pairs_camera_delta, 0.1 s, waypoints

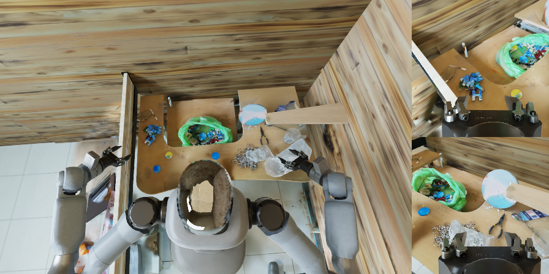R 392 85 1075, -38 -33 87, 83 -53 16, 67. L -395 68 1064, 34 -30 89, 82 56 -12, 67. Camera 1258, -2 -39 -92

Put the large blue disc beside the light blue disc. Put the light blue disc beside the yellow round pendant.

R: position x=-70 y=+12 z=+29 rotation rx=-3.3 ry=-0.6 rz=-12.2 grip=-1 | L: position x=+60 y=+4 z=+8 rotation rx=-4.4 ry=-2.4 rz=+13.6 grip=-1
